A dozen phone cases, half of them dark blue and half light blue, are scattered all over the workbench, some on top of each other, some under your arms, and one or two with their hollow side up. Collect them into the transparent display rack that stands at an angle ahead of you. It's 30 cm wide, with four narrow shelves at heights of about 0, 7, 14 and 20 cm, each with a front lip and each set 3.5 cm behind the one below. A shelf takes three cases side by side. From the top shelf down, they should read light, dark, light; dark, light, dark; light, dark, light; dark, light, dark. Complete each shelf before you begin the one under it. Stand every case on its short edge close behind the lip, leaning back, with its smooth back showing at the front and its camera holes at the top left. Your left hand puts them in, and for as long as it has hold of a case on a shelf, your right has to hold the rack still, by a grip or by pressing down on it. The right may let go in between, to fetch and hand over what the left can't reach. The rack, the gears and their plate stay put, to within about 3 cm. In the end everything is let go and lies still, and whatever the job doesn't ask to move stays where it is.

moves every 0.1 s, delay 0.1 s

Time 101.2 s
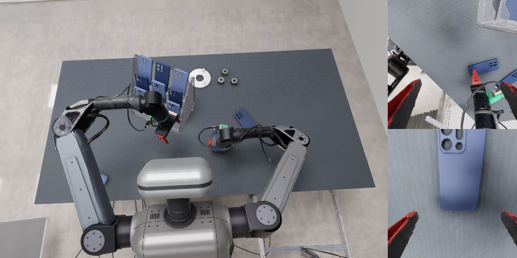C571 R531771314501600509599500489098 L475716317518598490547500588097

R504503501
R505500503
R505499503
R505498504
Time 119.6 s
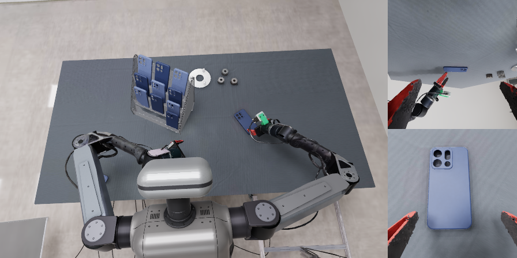C571 R582776346470581550585498553098 L491741303555576534446501584097

R491523496
R493514499
R494510499
R494505500
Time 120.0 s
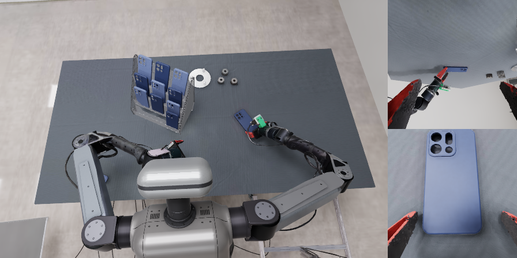C571 R581783345470582549585499553098 L491741303555576534446501584097

R494503500
R495502500
R495502500
R495502500499499501460
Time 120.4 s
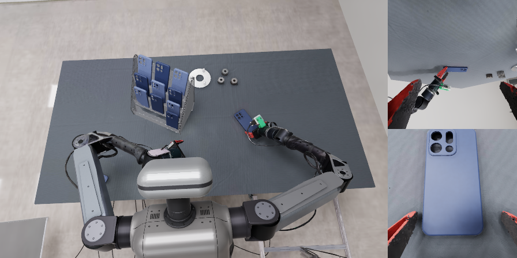C571 R581783345470582549585500553098 L491741303555576534446501584097

R496502500499499501460
R498502500500500500474
R501501500500500499489
R500502498499499499489
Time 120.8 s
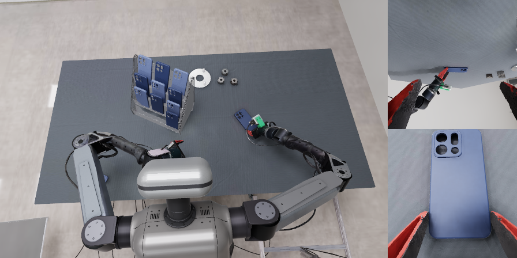C571 R580783345469581549585501553071 L491741303555576534446501584097

R500501498499500500489
R501502498
R501501499
R500501499
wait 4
R501492499
R502483499
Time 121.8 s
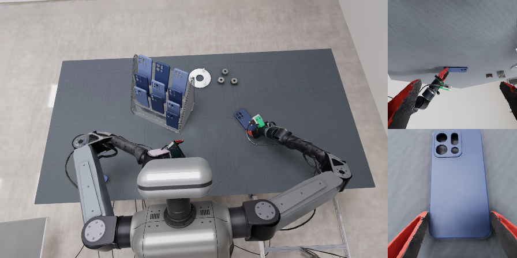C571 R580783345469582548585501553071 L491741303555576534446501584097

R496468499500497498490
R489456500502494499490
R468452499502485498490
R453455494501477496490
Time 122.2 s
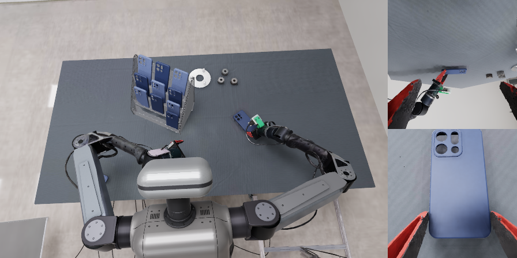C571 R577776340469585542581500559071 L491741303555576534446501584097

R439457490500470496490
R433459489501466496490
R430460489501463496490
R430460489501460495490
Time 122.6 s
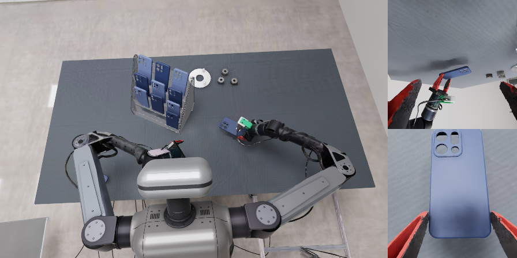C571 R555764331463591521544498590071 L491741303555576534446501584097

R430461489502457495490
R428461488502455494490
R430462487502455493490
R429463487502454493490
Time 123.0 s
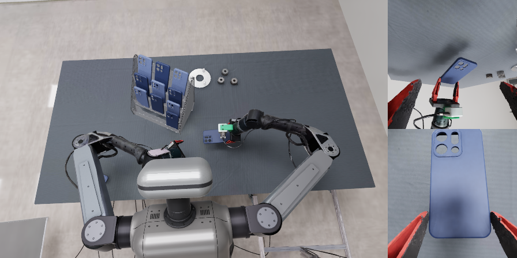C571 R535754323467594499493499600071 L491741303555576534446501584097

R443470491502464495490
R456476496502474497490
R476485500502487499490
R489491503502496501490
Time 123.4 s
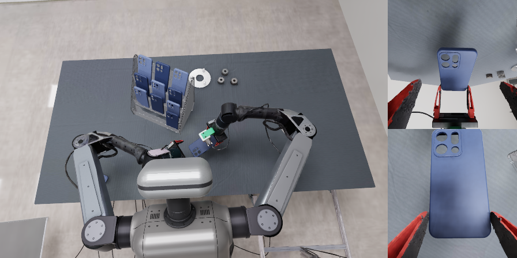C571 R517746317478596486450501587071 L491741303555576534446501584097

R496494503
R498494504
R498494504
R499494505
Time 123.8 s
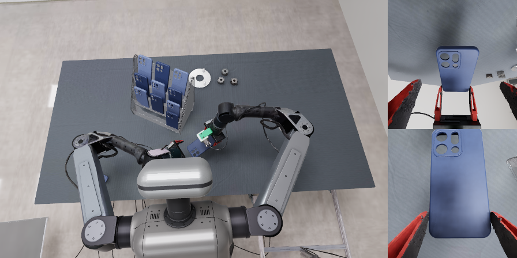C571 R516745317478596485448501585071 L491741303555576534446501584097

R499496503
R500498502
hold
hold
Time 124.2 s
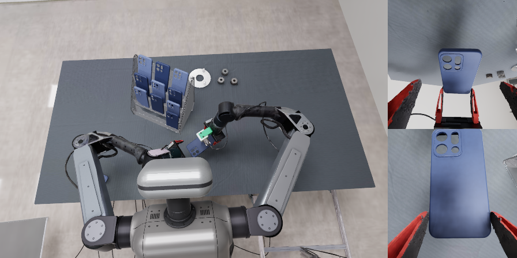C571 R516744318477596486448500586071 L491741303555576534446501584097

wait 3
L503505502500500501494
L506510504500500501494
L512518506499500501500
L515522507
L516520505
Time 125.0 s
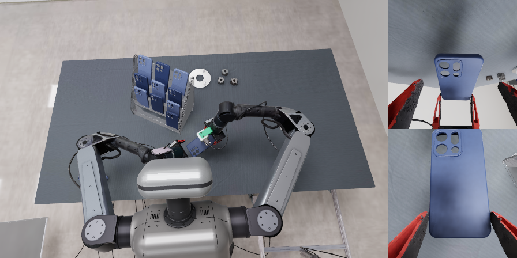C571 R516744318477596486448500586071 L494746305553577535446500584092

L515517503
L511511503
L508508502
L504503501
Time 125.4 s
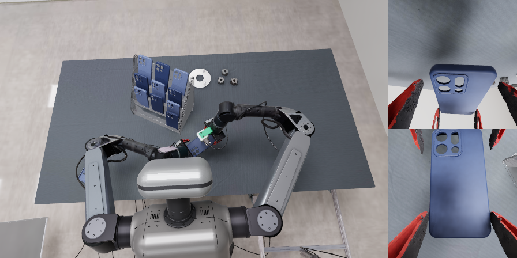C571 R516744318477596486448500586071 L498752307553578534446500584092

L503501499
L502500499499501500466
L501500499499501500466
L501499500500500500479
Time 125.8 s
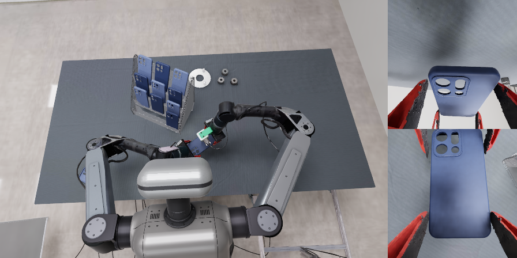C571 R516744318477596486448500586071 L499753308553578534446500584075

L501499499500500500487
L501499499500501500487
L501499499500501500487
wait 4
R500500500500500500529
R499500500500500500529
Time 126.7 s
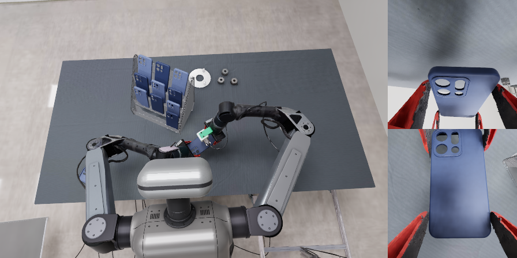C571 R516744318477596486448500586074 L499753307553578533446500584071

R500500500500500499520
hold
hold
hold
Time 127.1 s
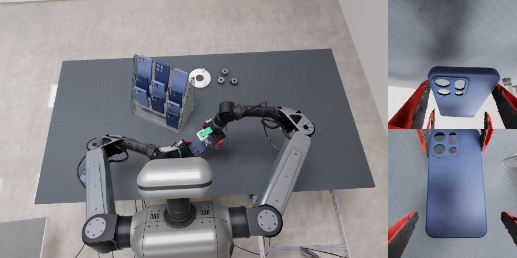C571 R516744318477596486448500586098 L500753307553578533447501585071

hold
R503492502
R506484503
R506470511500505503500 L495499498497496497490
R505462519499510505500 L491498495494492494490
R498462539497522512478 L479495489485481487490
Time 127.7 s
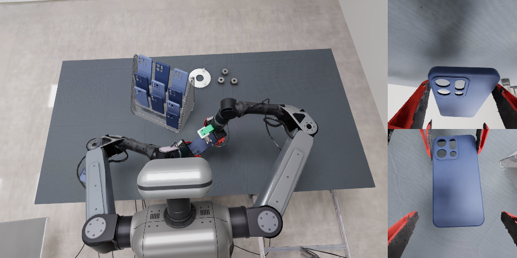C571 R517737319475596485451501587098 L499753307554577533444504583071

R490465552494532518478 L471493483477473481490
R488471560491536521487 L463492485473468480490
R486476562490536523500 L460492490471465479490
R484477564490535523500 L459491496472464479490
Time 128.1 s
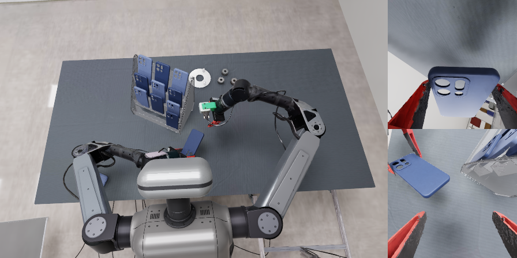C571 R510723339447584492491504600076 L489749301563571532424546546071

R485476564490532523500 L457492500472463480490
R483479561490528522500 L457490508473463481490
R479482557491525521500 L457490513474463480490
R475495540494517515500 L456490521475461480490
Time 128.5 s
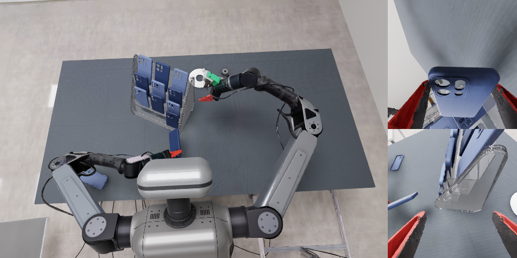C571 R504712365423563512532522592076 L474745301566564539438576479071

R473507525496509508500 L454491526476461479490
R476513511498502503500 L455490533478462478490
R479512504 L453490538479461477490
R486509501 L452490547481462476490
